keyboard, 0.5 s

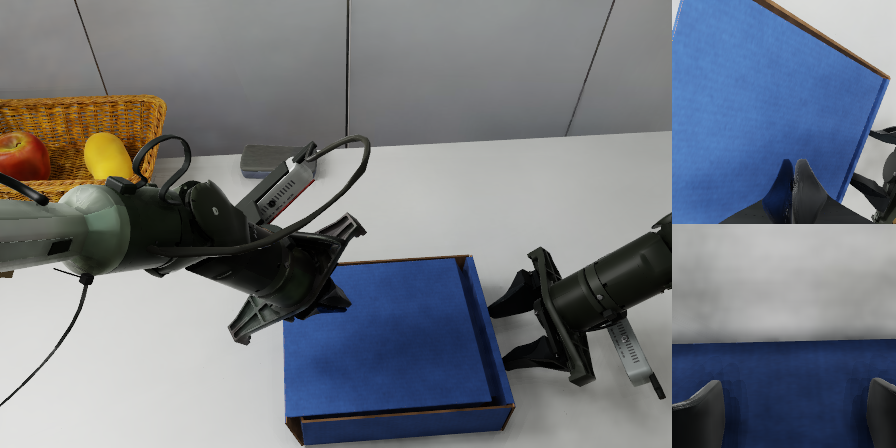R 195 615 368, -67 74 -4, 5 0 -100, 63. L -2 528 369, 51 82 27, 72 -57 39, 0. Camera 652, 0 75 66, 100 0 0

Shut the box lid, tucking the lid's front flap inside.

L> a68 f32 s10 i5 e27 j15
